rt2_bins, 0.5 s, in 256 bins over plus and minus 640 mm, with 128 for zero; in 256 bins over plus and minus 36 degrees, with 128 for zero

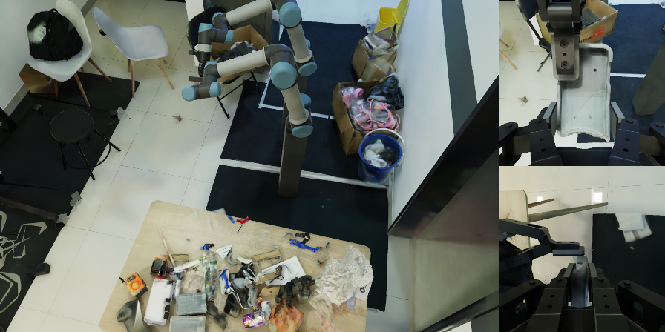R 576 192 336, 6 63 -77, -8 -77 -64, 13. L 566 238 302, -8 -76 -64, -99 10 0, 47. Camera 169 1807 1887, 5 -55 -83, -100 -8 0

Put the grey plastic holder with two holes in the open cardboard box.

0 128 128 128 128 128 128 255 128 130 130 128 128 128 52
